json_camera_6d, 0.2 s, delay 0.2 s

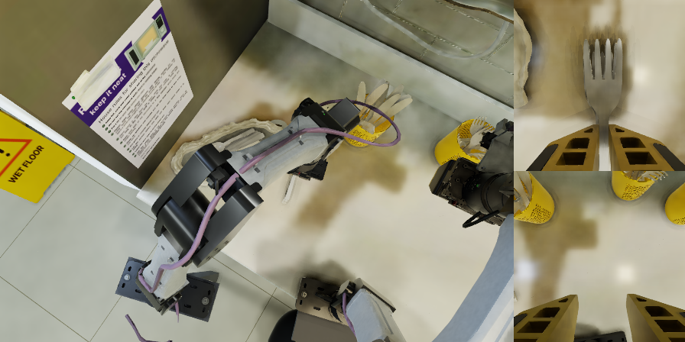R 333 29 551, 13 -2 99, 89 45 -11, 38. L 92 -4 762, -4 25 97, 95 32 -4, 6. Camera 760, 1 -28 -96
{"right": {"position": [0.333, 0.029, 0.551], "rotation": [0.443, -0.893, -0.076, 0.887, 0.449, -0.107], "gripper": 0.038}, "left": {"position": [0.092, -0.004, 0.762], "rotation": [0.318, -0.914, 0.251, 0.947, 0.317, -0.044], "gripper": 0.006}}

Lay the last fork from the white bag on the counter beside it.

{"right": {"position": [0.333, 0.029, 0.551], "rotation": [0.443, -0.893, -0.076, 0.887, 0.449, -0.106], "gripper": 0.039}, "left": {"position": [0.088, 0.000, 0.768], "rotation": [0.318, -0.913, 0.257, 0.947, 0.318, -0.042], "gripper": 0.021}}
